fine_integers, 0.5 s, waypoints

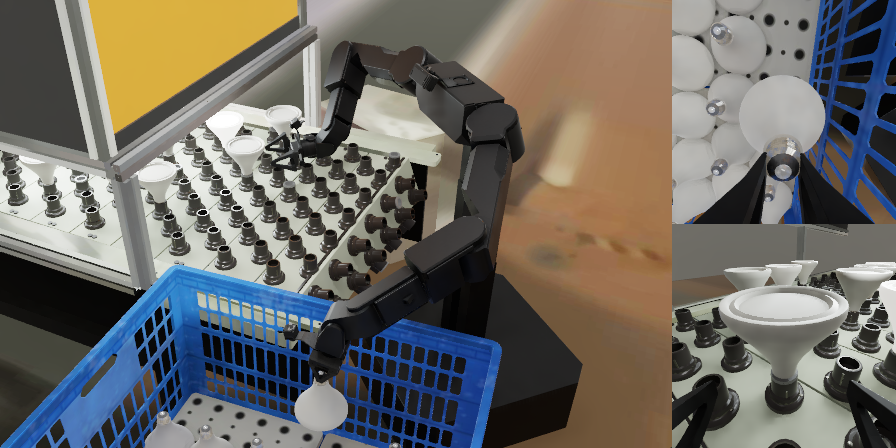R 395 -389 99, 99 -11 -10, -11 -99 0, 98. L 529 448 17, 18 -14 -97, -61 -79 1, 23. Camera 880 1477 1156, -29 -77 -56, -94 35 0
39529,-38917,9937,22742,-1236,20584,9844,52864,44780,1669,28825,-9781,3278,2283

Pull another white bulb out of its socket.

39539,-38913,9936,22755,-1214,20564,9972,52057,45001,-1264,28367,-11221,2916,1650
